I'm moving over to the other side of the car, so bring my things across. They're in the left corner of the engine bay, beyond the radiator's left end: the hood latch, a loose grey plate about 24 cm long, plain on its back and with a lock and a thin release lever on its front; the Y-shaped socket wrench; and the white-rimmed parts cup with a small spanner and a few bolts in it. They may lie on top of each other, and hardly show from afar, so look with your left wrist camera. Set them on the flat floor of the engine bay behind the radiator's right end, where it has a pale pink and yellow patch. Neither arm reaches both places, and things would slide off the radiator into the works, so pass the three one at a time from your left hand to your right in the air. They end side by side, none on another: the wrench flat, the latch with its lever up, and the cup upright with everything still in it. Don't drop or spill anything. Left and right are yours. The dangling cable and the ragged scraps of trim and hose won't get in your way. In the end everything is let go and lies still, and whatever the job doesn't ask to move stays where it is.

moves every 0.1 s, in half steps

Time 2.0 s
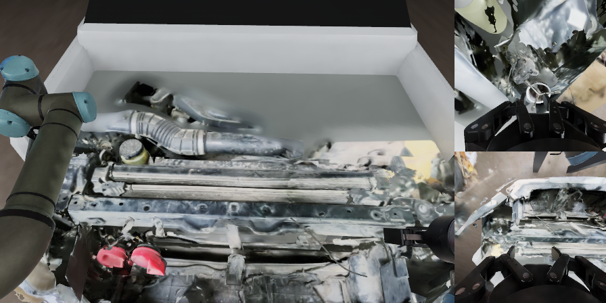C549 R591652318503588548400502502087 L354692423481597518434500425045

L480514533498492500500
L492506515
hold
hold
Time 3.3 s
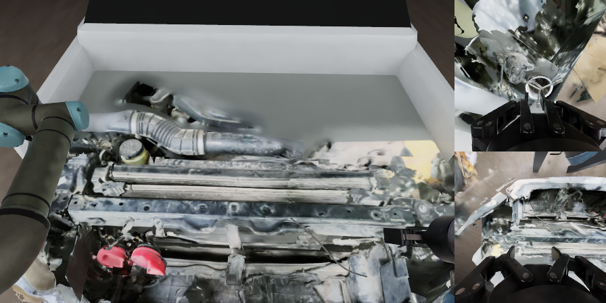C549 R591652318503588548400502502087 L347697424482595525414497450029

L477518491501542506500
L477516491501544508500
L477518491503544506500
L475518491503544506500
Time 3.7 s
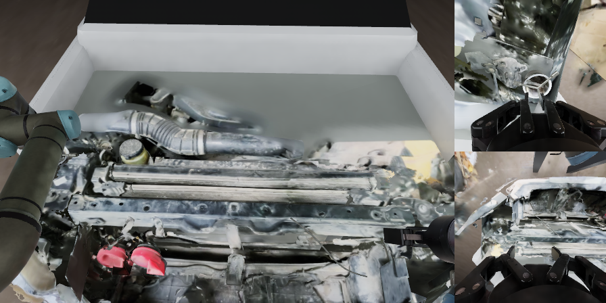C549 R591652318503588548400502502087 L343700423486594530403494475029

L477518491503542506500
L477516491501542508500
L477518491501544508500
L477518491503544506500
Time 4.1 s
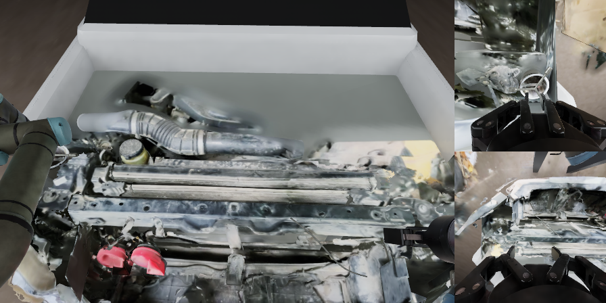C549 R591652318503588548400502502087 L338702421491593535401489502029

L477522491503544506500
L477524491501544506500
L477524491501544508500
L477524491501544506500
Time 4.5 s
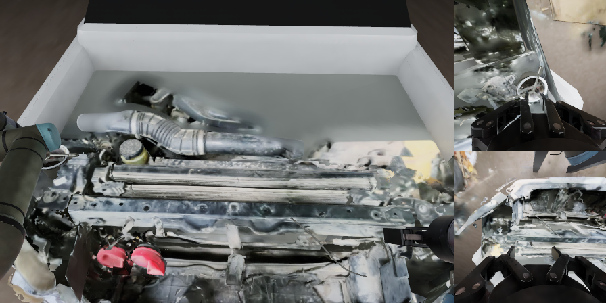C549 R591652318503588548400502502087 L334705420497592538405485529029

L477522493503542506500
L481520492500536504500
L485514494500528504500
L492510497500516502500
